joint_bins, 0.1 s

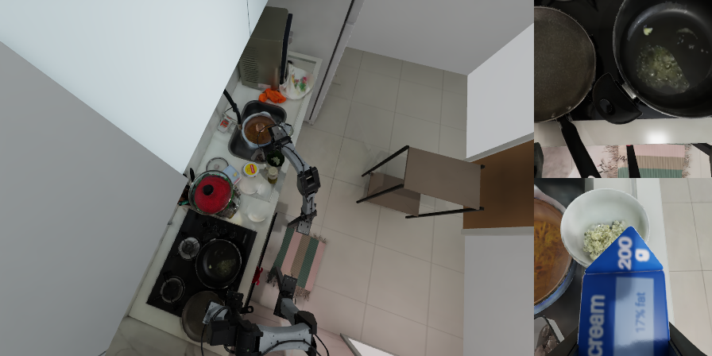R joints -45 113 98 -45 29 37, 284 -634 170, -4 -65 -76, -100 2 3, 37. L joints 12 78 99 -83 6 11, 282 270 315, 47 -1 -88, -2 -100 1, 98. Camera 203 -42 1222, 9 -28 -95, -95 -31 0

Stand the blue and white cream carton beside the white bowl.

128 130 128 129 128 128 69 128 128 128 128 128 128 255
